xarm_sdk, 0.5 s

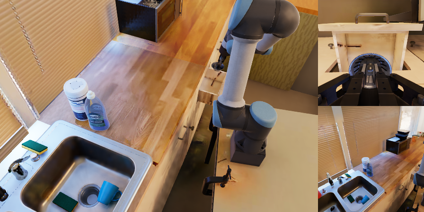R 173 -507 266, 16 -4 -99, 23 97 0, 12. Camera 303 741 1268, 13 -64 -75, -98 -19 0
arm.set_servo_cartesian([172.7, -507.2, 266.2, -179.8, 9.6, 167.0])
arm.set_gripper_position(121)

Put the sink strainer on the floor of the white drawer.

arm.set_servo_cartesian([180.3, -510.3, 82.1, -180.0, 9.5, 167.0])
arm.set_gripper_position(3)
